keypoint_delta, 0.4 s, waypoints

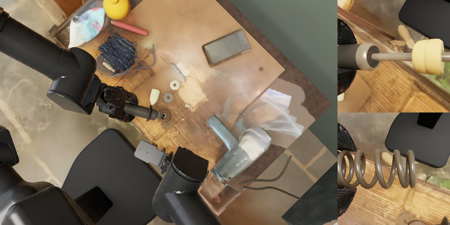R 30 998 -72, 0 100 -1, 44 1 90, 59. L -125 1013 108, 30 95 -8, 23 1 97, 37. Camera 1061, 0 100 10, 100 0 0

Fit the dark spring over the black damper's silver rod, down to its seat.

R500486501520501541484499467 L510486500483502469500504540
